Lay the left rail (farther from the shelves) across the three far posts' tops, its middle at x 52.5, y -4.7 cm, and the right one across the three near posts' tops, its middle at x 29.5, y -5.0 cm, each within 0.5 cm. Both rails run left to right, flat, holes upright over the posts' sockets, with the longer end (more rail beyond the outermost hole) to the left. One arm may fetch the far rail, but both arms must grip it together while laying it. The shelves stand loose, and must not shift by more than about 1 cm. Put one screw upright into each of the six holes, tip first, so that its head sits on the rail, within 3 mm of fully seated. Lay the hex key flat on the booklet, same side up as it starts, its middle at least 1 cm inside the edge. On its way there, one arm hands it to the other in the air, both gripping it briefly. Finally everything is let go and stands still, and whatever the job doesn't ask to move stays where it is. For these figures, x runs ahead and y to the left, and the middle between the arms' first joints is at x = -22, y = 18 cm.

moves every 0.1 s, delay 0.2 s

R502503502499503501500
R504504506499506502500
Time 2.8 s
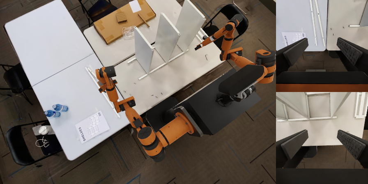C575 R627758416487597518587503550073e672745389 L445752322498600503584500555074e468732283

R508512509498514502500 L499499499
R512518511497520503500
R517522513496525503500e520508485
R519525514496529503500e519508484
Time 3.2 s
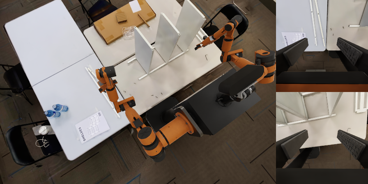C575 R630764418488598517594507532073e675748384 L445752322498600503584500555074e468733283

R520524513496529502500
R520523512495529502500
R520522511496529503490
R520522510497530503490
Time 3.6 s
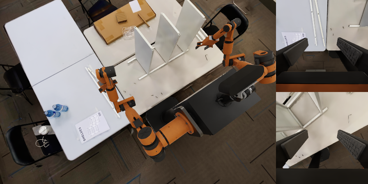C575 R638775423491599514599510486073e680752377 L445752322498600503584500555074e468733283

R521522510497530502488
R521521509496529502495
R521520509497529502492
R521520509498530502494
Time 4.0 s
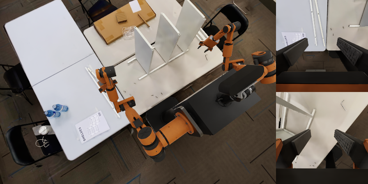C575 R646785426494599511581511443059e679755369 L445752322498600503584500555074e468733283

R522521508497530502491
R522521508497529502494
R522521508498529502491
R522521508498530502495
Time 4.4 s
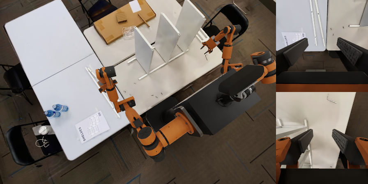C575 R655795429496600508546509412047e677758363 L445752322498600503584500555074e468733283

R522522508498530501491
R522522508498530501494
R523522508498529501491
R523523508498529501495
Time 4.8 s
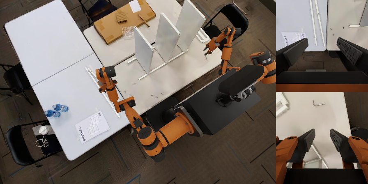C575 R665805432498600505501505400036e673759360 L445752322498600503584500555074e468733283

R522522508498530501495
R522522508498530500500
R522521508499530500500
R521521507499530500500
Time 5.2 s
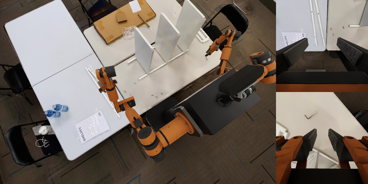C575 R674816434500600501456501410031e669759360 L445752322498600503584500555074e468733283

R521522507499529500500
R521522507500529501500
R521521506500529501500
R521521506500528500500
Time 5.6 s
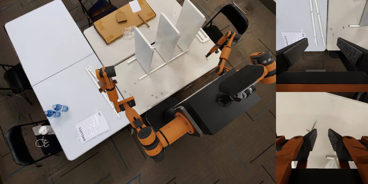C575 R683826435500600499420500440031e666758362 L445752322498600503584500555074e468733283

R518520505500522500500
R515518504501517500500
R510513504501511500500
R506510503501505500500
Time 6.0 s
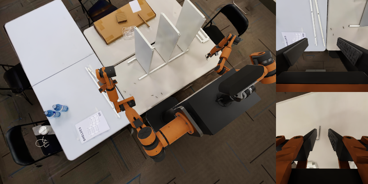C575 R690835436500600499404499472031e665757364 L445752322498600503584500555074e468733283

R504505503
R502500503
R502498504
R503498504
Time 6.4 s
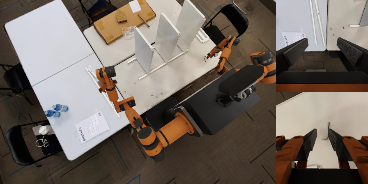C575 R691838436500600499403499476031e665757365 L445752322498600503584500555074e468733283

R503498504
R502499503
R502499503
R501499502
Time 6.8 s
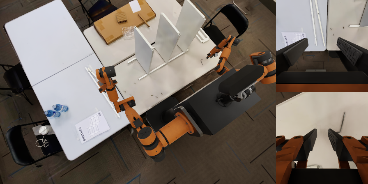C575 R691838436500600499403499476031e665757364 L445752322498600503584500555074e468733283

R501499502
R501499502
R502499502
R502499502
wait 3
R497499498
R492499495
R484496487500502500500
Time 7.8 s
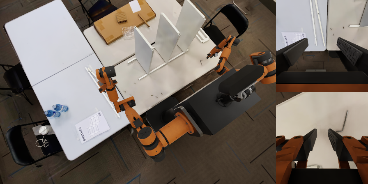C575 R691837437500600500403500476031e664757363 L445752322498600503584500555074e468733283

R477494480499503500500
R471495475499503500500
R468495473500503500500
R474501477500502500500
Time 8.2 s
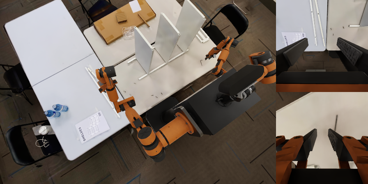C575 R682835429500600499402500481031e658758357 L445752322498600503584500555074e468733283

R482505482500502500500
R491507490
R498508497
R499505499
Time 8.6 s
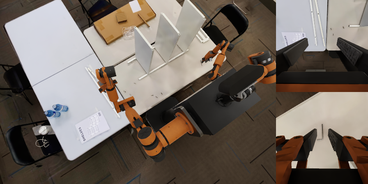C575 R674836421500600499401500483031e652759349 L445752322498600503584500555074e468733283

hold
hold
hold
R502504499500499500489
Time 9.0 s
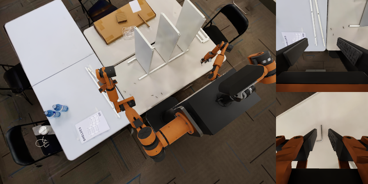C575 R674837421500600500401500483031e651760348 L445752322498600503584500555074e468733283

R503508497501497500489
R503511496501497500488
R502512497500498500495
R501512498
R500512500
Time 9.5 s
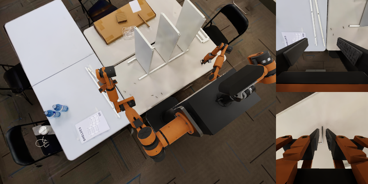C575 R675841420500600500402500480016e652760346 L445752322498600503584500555074e468733283

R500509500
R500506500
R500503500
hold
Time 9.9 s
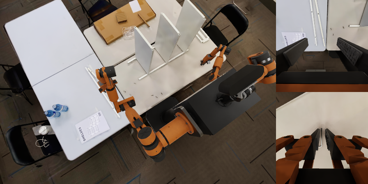C575 R674846420500600500402500479014e653760346 L445752322498600503584500555074e468733283

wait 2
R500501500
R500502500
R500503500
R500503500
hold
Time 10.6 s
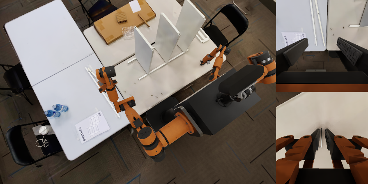C575 R674847420500600500402500479014e653760346 L445752322498600503584500555074e468733283

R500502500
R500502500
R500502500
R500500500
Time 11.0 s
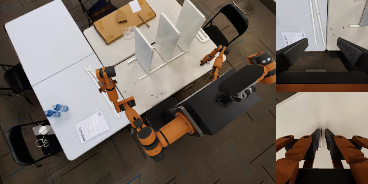C575 R674848420500600500402500479014e653760346 L445752322498600503584500555074e468733283

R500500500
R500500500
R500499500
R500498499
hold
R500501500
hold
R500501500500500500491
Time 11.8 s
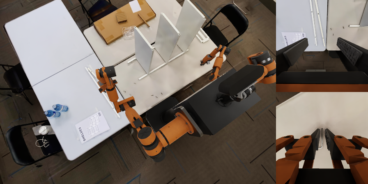C575 R675847420500600500402500479014e653760346 L445752322498600503584500555074e468733283

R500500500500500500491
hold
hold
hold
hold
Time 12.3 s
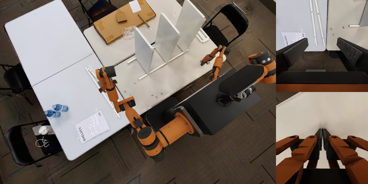C575 R675847420500600500402500479003e653760345 L445752322498600503584500555074e468733283

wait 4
R500494500 L503505503500502500500
R500487500 L506509507501504499500
R489478497499496500500 L515521513502509497500
R479471494497491500500 L523530518502513496500
R461478488496482499500 L532537520503516495500
R447487483495475499500 L538540522504519495500
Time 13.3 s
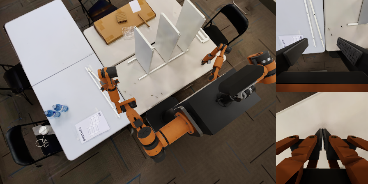C575 R671839418500600498404499473003e651760344 L450760327502600505590496544074e472737281

R442491479495473500500 L543540520504519496491
R443492477496472500500 L545539518504518496491
R443493476497470501500 L547537517505518496489
R443492477498470502500 L549534516506518497500
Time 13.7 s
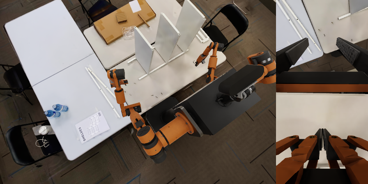C575 R650834410503600492419497441003e645759341 L466775336510599510597489519068e479745276

R444491477499471502500e496501484 L551532512507518496493
R444490477500472503500e499501486 L552531510507519495495
R445490476500472503500 L553531506509518495492
R444489475500472503500 L554530502511518495500
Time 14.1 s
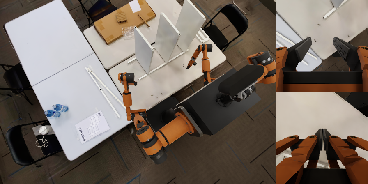C575 R625830401503600491454494412003e640759334 L487789342519597515598483489057e488753268

R444488475501473502500 L556529498513517496500
R445489474501473501500e496500499 L556526498516516497500
R446489472500473501500e497500505 L556519499519514499500
R449489473501472500500 L556512500520511500500
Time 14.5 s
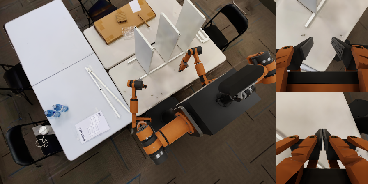C575 R597825387503600493501493400003e634757329 L515803344532590529588483455050e498761251

R447489473502472500500 L547507502517508500500
R446489472502472500500e483494509 L537504504514506500500
R446488471502472500500e484494513 L523505505508503500500
R447488472502473501500 L511508503503501500500
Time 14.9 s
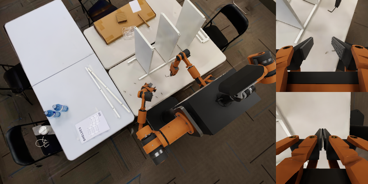C575 R574820374505600497543495410003e629755330 L535805346537580548581498441050e507765235

R449489472501476502500 L504504502
R451489470500478503500e479488509
R460490474500484503500e485491512
R470492480500489503500
